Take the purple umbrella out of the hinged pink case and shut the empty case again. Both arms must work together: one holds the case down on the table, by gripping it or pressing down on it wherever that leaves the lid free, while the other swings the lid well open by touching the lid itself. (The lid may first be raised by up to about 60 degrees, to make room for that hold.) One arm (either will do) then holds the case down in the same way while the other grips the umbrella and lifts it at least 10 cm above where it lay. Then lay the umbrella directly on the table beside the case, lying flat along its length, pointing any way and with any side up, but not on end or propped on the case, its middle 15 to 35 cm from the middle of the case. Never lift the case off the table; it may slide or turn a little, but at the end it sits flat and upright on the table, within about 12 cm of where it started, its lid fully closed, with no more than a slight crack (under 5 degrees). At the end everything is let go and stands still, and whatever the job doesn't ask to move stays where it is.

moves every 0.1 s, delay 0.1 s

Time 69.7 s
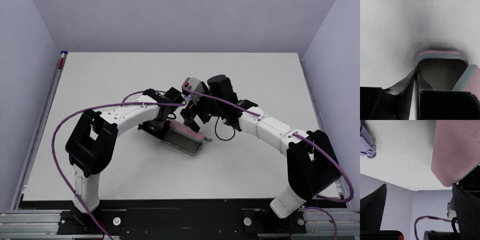C560 R509708376433561543450507413092 L481732363480597515544495590004

R502498502
R502497502
R502497502
R502498502
R502497502
R502497502
R502497502
R502497502
R502497502
R501497502
R501498502
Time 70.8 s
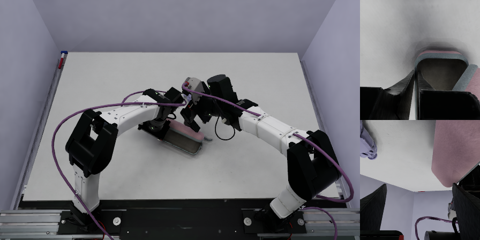C560 R509708376434562543449506414092 L481732363480597515544495590004

hold
hold
hold
L500500500500500500514
L500500500500500500512
L500500500500500500510
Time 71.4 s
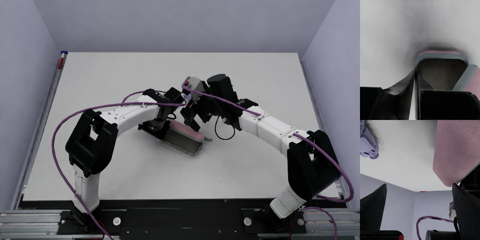C560 R510708377435562544449507414092 L481732362480597515544495590010

L501499501
L501499501
L501499501
L501494501
L501489501
L500478500
L500466500
L494454497
